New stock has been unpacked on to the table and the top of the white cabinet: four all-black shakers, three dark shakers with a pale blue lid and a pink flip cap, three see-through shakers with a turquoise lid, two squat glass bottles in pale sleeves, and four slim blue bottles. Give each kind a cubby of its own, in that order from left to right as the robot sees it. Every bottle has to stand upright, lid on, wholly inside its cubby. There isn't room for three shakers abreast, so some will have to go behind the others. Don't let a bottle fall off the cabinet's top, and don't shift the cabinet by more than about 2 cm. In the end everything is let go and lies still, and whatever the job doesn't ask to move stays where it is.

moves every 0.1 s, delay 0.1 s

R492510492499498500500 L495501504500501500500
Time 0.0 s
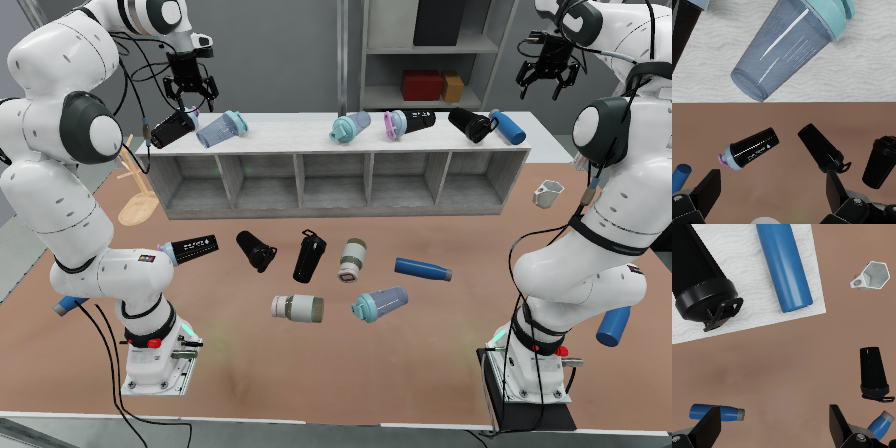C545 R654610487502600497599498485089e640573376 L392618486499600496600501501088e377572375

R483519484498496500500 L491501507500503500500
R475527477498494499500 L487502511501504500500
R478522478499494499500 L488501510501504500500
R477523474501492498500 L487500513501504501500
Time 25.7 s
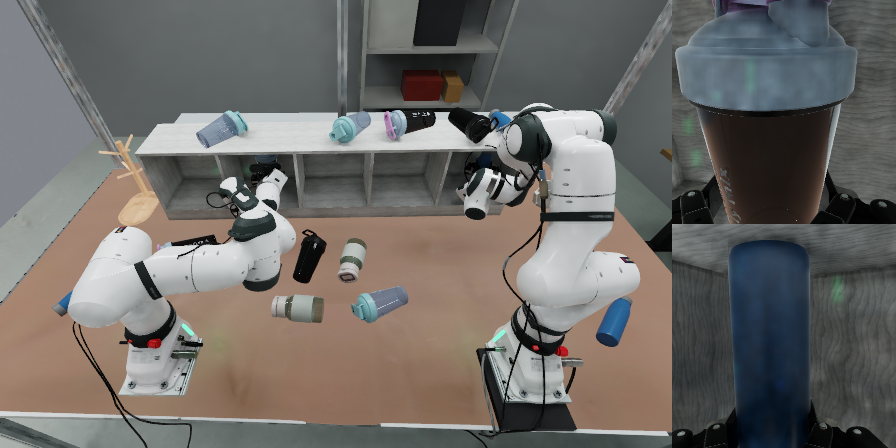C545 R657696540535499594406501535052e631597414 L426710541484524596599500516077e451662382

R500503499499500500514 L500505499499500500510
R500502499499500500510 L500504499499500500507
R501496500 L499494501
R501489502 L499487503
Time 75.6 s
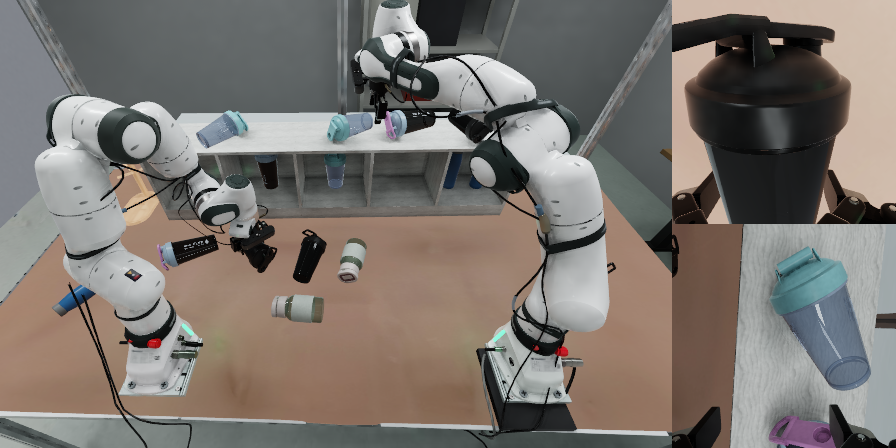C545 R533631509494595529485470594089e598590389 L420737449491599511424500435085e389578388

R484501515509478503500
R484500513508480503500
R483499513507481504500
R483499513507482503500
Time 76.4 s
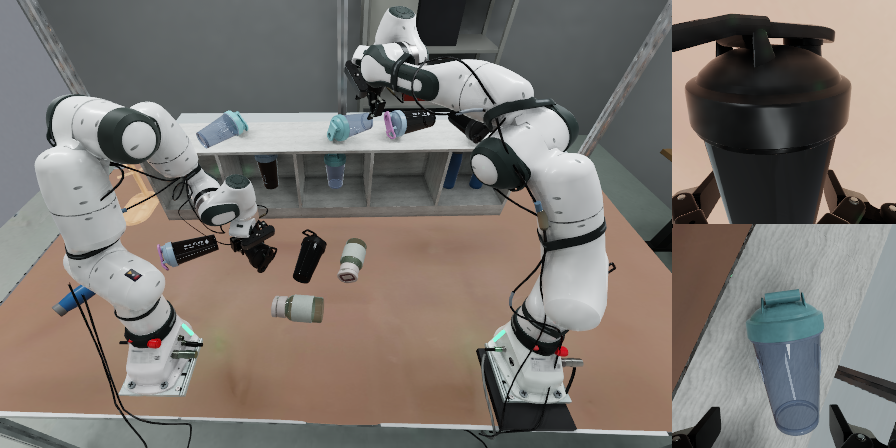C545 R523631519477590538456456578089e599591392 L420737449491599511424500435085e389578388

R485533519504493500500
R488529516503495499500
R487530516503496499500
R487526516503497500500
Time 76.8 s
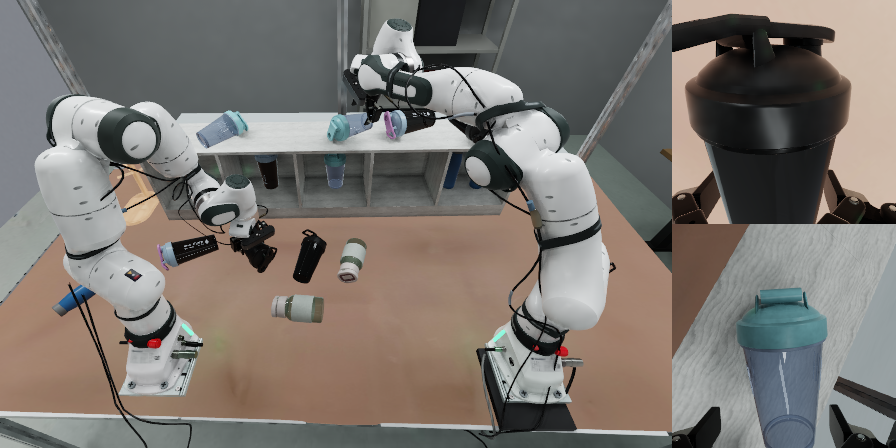C545 R521639523474589538452455575089e597594394 L420737449491599511424500435085e389578388

R487523516503497500500
R490515514503497500500
R491513513503497500500
R491510512504497500500
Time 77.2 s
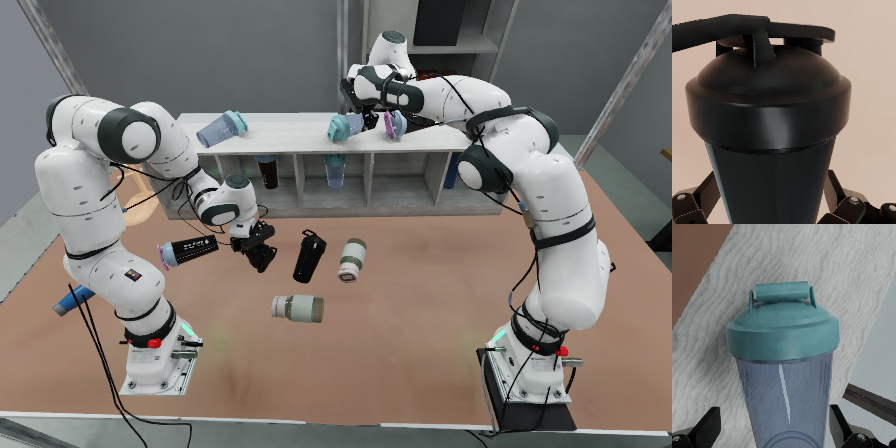C545 R519646525475589537452455576089e595597397 L420737449491599511424500435085e389578388

R491510511504497500500
R491510510503497500500
R491509510503497500500
R492509510503497500500
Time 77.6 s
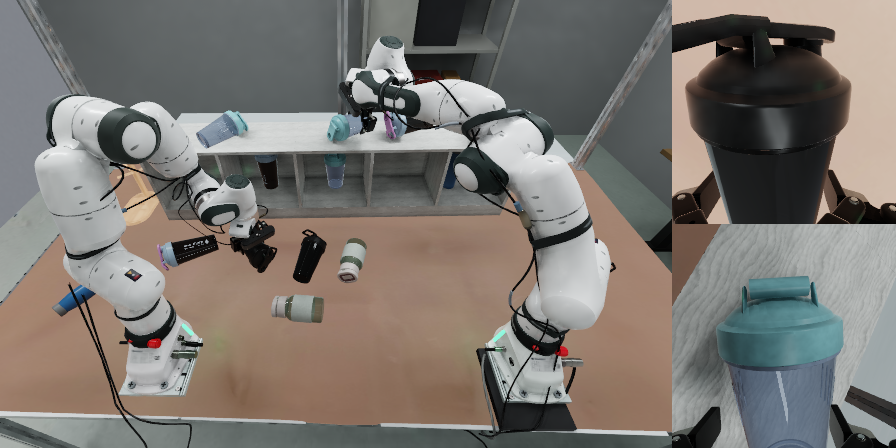C545 R518649527475589538453454575089e594599398 L420737449491599511424500435085e389578388

R492510509503496500500
R493512509502496500500
R494510507502497500500
R495508506502497499500
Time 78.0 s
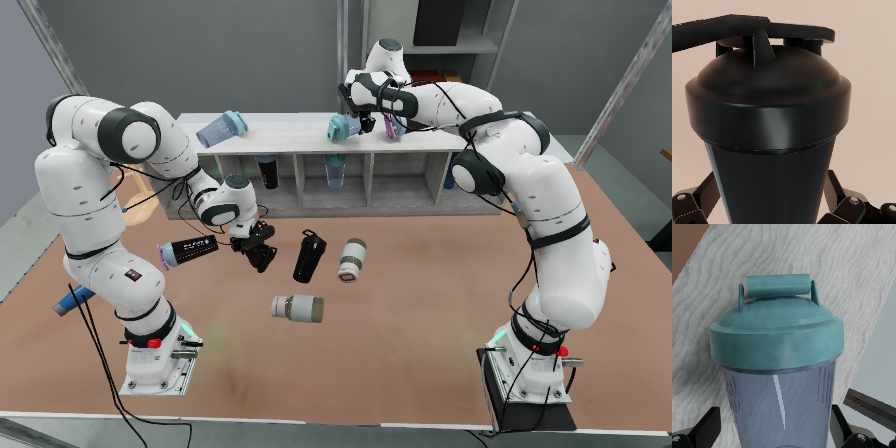C545 R517651529474589538453454575089e593601399 L420737449491599511424500435085e389578388

R496506505502497499500
R496505504502497499500
R496504503502497499500
R496503503502497499500
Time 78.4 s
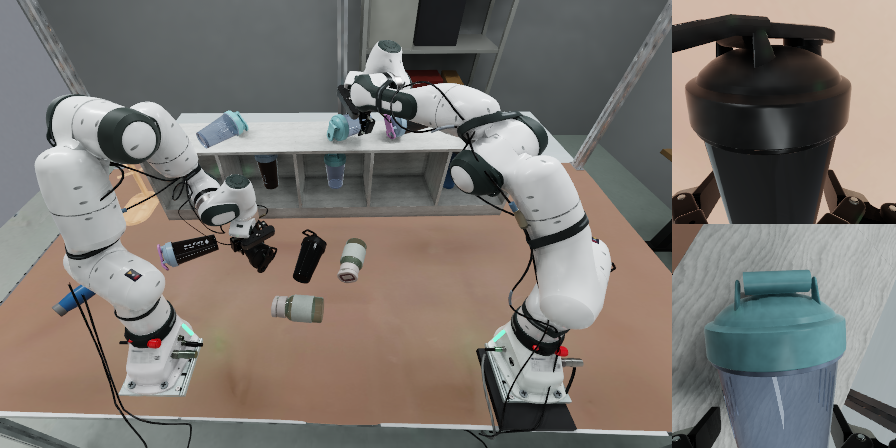C545 R516652529474589538452454575089e593601400 L420737449491599511424500435085e389578388

R496503503502497499500
R497502503
R498501502
R499499502
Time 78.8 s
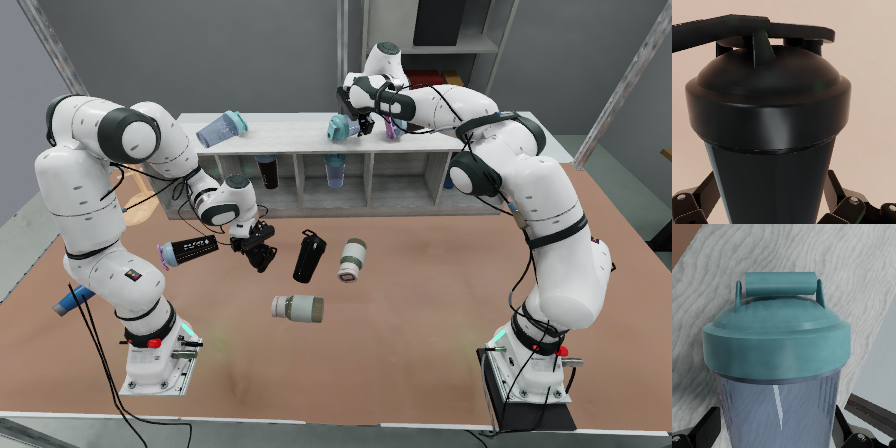C545 R515653530474588539450453573089e593602400 L420737449491599511424500435085e389578388

R500497501
R501496501
R501497500
hold
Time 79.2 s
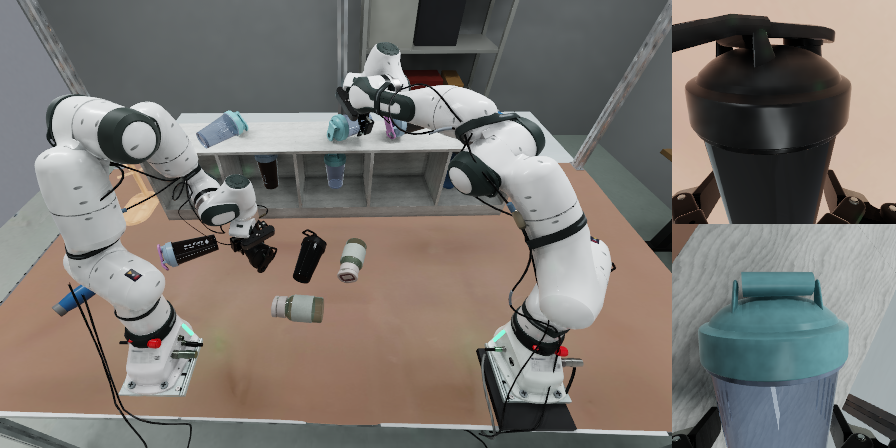C545 R515653530474588539450453572089e592603401 L420737449491599511424500435085e389578388

hold
hold
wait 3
R501500499500500500460 L500500500500500500460
R501500499500500500460 L500500500500500500460
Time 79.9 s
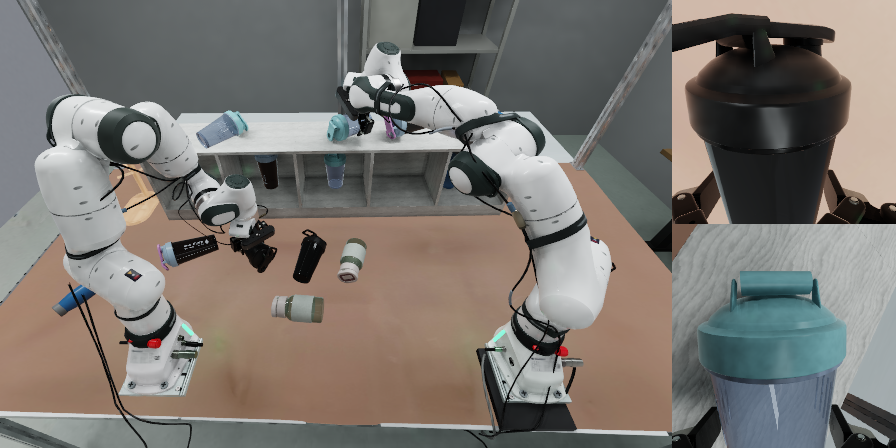C545 R515653530474588539450453572089e592603401 L420737449491599511424500435085e389578388

R501500499500500500460 L500500500500500500460
R501502497499500500460 L500500500500500500460
R501502498499500500460 L500500500500500500460
R501502498499500500460 L500500500500500500460
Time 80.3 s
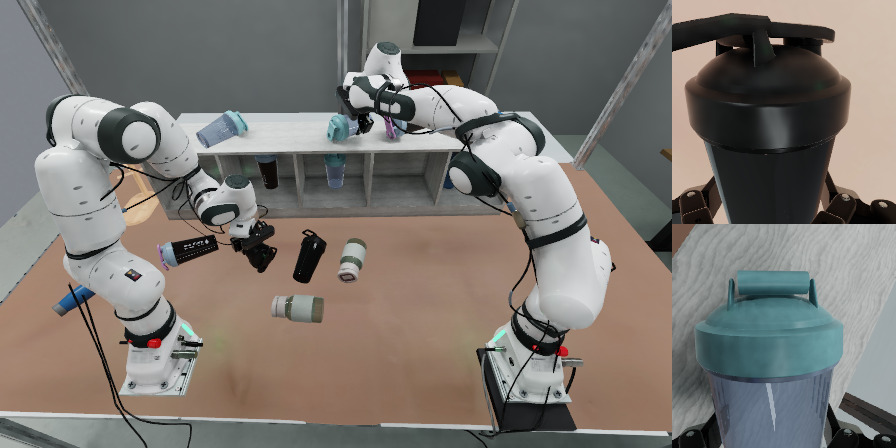C545 R515652531473588540450452572078e592603401 L420737449491599511424500435077e389578388

R501502498
R501502498
R501502498
R501502498
R501491498 L500491500
R501481498 L500482500
R501467497499503500490 L500468500
R501454499500505501490 L498455499500499501490
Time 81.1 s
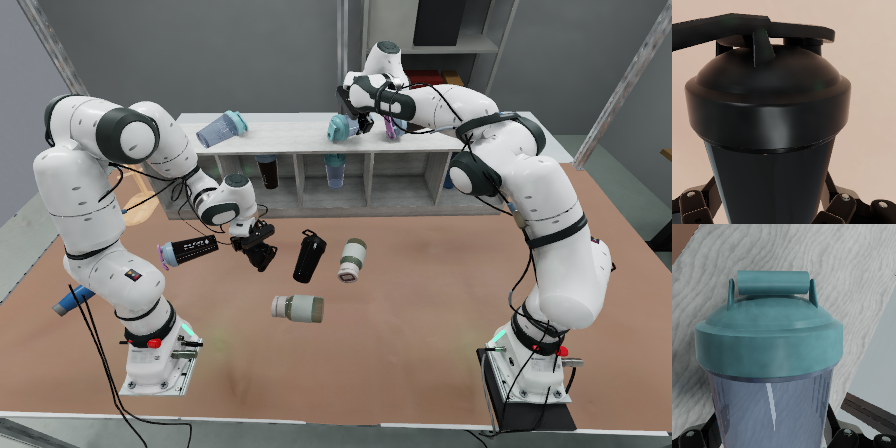C545 R515651530473588539450453573078e593602401 L421736449492599511424501435077e388577386

R501451497503513502490 L493450501500491498490
R502455496504521502490 L489449503501485495490
R503461487505526502490 L483450506501480493490
R503465478505528502490 L479453508500479492490
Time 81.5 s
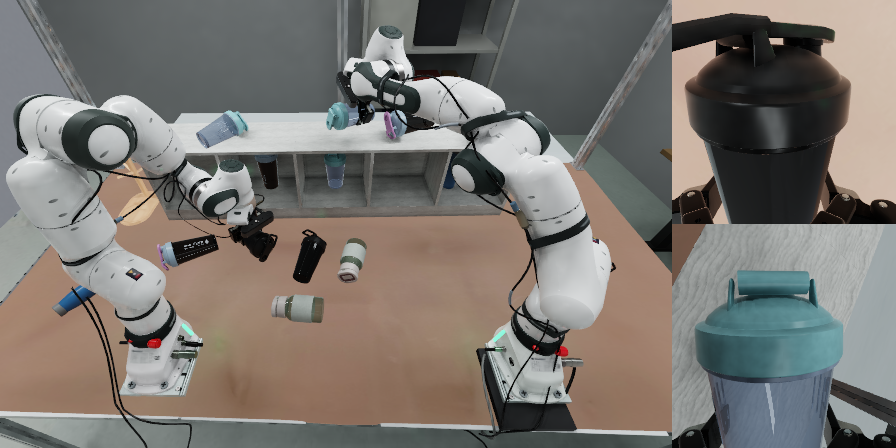C545 R516640528475587542460451578078e593600399 L421723451496599510431504427077e383573375

R504468468506528504490 L477454510499479491490
R506468462507528506490 L475455513499479490490
R507475471506520505490 L480467510499485493490
R508478467505519507490 L478469511499486492490
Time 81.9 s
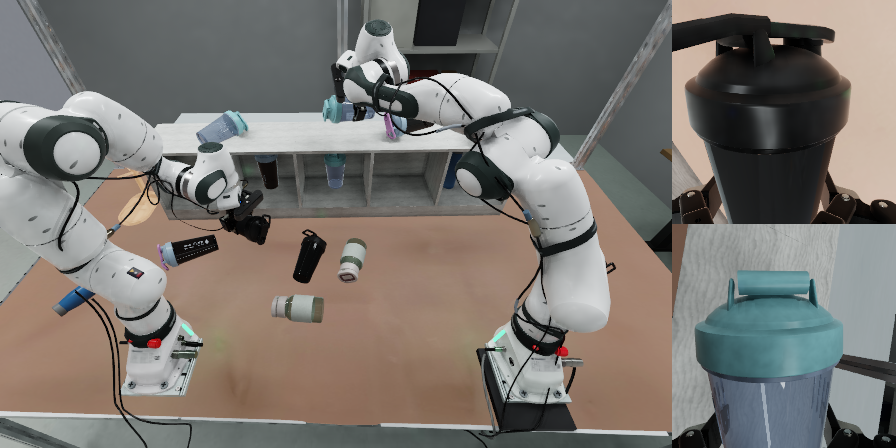C545 R515632520485585551483447583078e592594389 L415710454504599510450511414077e377570363

R508478466506520508490 L477469512499485490490
R507481474506516507490 L481475510499488492490
R503481468506516508490 L477473512499487491490
R502480465507518509490 L475471513499485488490
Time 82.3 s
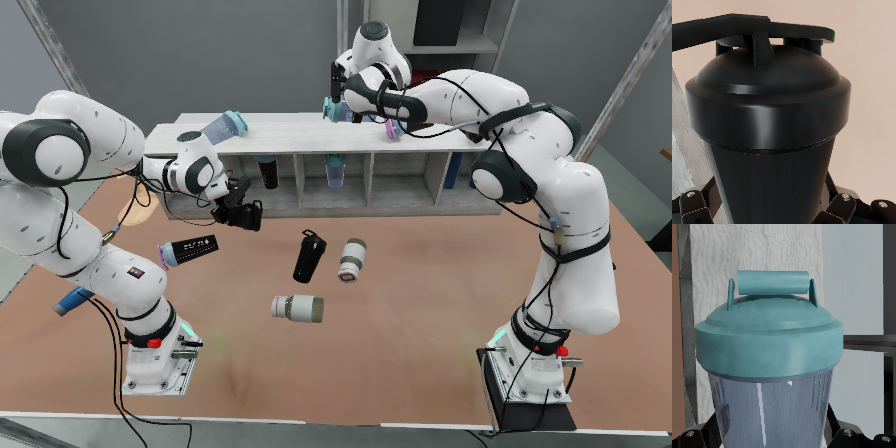C545 R516629510490583556500444583078e595587379 L410703457513599510464515408077e372570357

R500481461508520510490e528476471 L471471514499483485490
R497482457509520512490e531476473 L466471516500482484490
R495486457509519513490 L464475516501483483490e478503484
R495488458509518514490 L465479515501483483490e479503487
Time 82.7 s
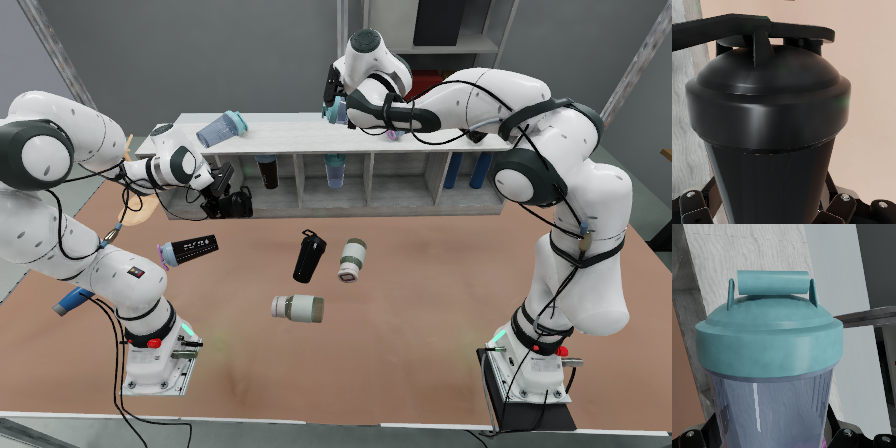C545 R515627499497578562520440577078e600581371 L402697461526596514483518403077e368570353

R495493462509517515490 L467484513502483482490
R494496465509517515490 L469488512503484481490
R492501468509517516490 L470492512504484482490
R490504470510517516490 L469495513505484482490
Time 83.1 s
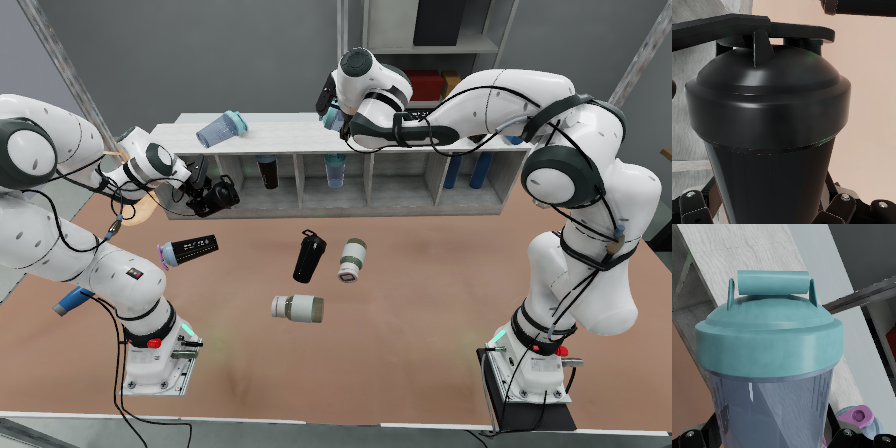C545 R513628486501574568540438567078e606577365 L391694464541589522505521402077e361571350

R489510473511517517490 L468498514506484483490
R488515476512518517490 L466499516507483483490
R487520481512517518490 L466501517507484485490
R487523487513516518490 L466502518507484486490
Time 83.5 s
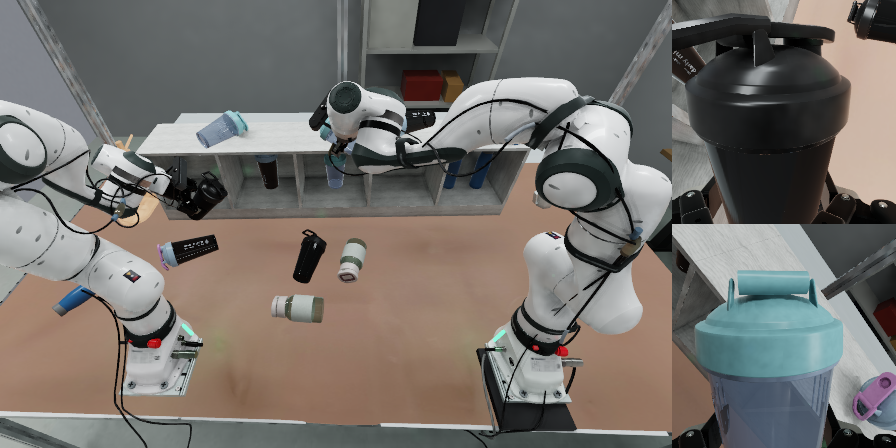C545 R510637475505568573559439553078e607576362 L382695467554577534526523406077e356572351

R488516495512513515490 L472502517506488490490
R488517502513512514490 L474503517505489492490
R486519506514513514490 L474504518505489492490
R485519508514512514490 L473505518504489492490
